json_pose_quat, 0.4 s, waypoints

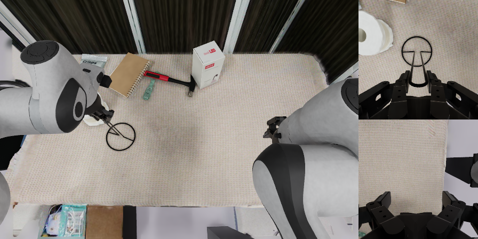R 334 -257 323, 2 -1 -100, -100 2 -2, 85. L 486 236 240, 0 0 -100, -36 -93 0, 28. Camera 212 -20 885, 37 0 -93, -3 -100 -1
{"right": {"position": [0.334, -0.257, 0.323], "rotation": [0.006, -0.700, 0.714, -0.011], "gripper": 0.085}, "left": {"position": [0.486, 0.236, 0.240], "rotation": [0.001, 0.983, -0.182, 0.000], "gripper": 0.028}}

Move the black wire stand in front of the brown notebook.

{"left": {"position": [0.486, 0.233, 0.259], "rotation": [0.000, 0.974, -0.226, 0.000], "gripper": 0.000}}
